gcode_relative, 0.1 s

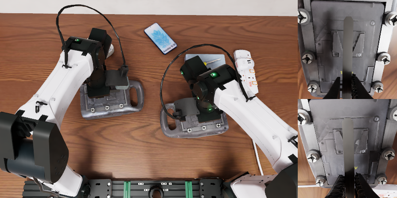R 251 -160 132, 1 -20 -98, 99 15 -2, 9. L 323 188 128, -3 6 -100, -98 -20 2, 9. Camera 64 34 792, 33 -1 -94, 0 -100 1

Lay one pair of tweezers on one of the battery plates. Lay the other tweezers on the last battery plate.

T1 G91 G1 X2.5 Y0.9 Z-6.0 A0.2 B-0.3 C0.0 S1.5
T2 G91 G1 X0.1 Y-0.7 Z-6.4 A0.0 B0.0 C-0.4 S2.5
